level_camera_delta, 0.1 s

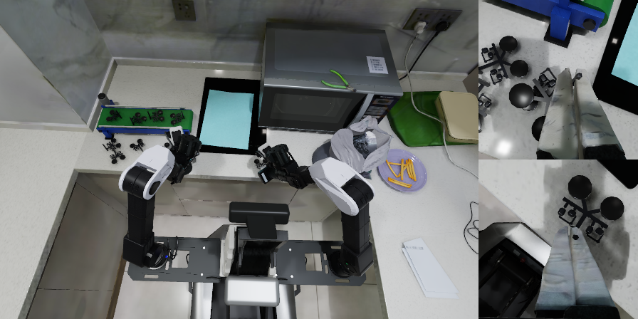R 112 913 437, -37 78 50, 80 0 60, 4. L -203 886 522, -18 58 79, 96 -6 26, 4. Camera 970, 2 89 46, 100 -2 0

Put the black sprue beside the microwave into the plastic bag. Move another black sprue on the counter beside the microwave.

R498476502502500502496 L499476501501500500496
